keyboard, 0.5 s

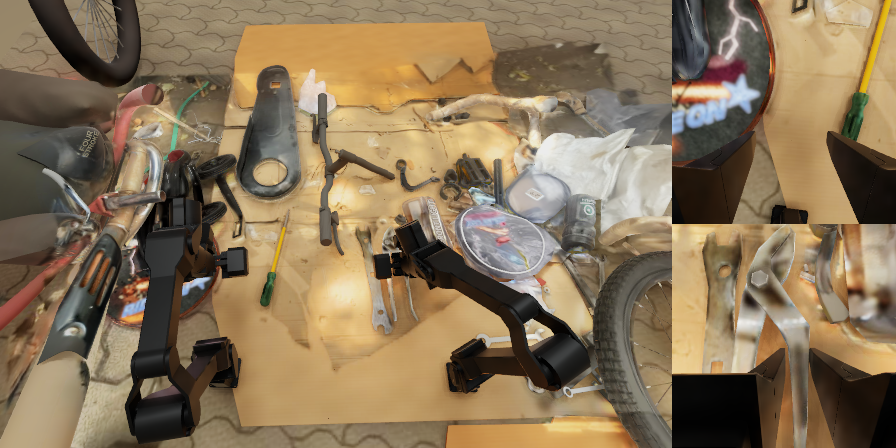R 197 852 416, -8 87 49, 99 2 13, 15. L -270 750 337, -3 97 25, 99 0 12, 54. Camera 896, 2 85 53, 100 -2 0

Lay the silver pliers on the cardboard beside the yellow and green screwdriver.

R> a31 f1 s33 q1 x15 L> x1
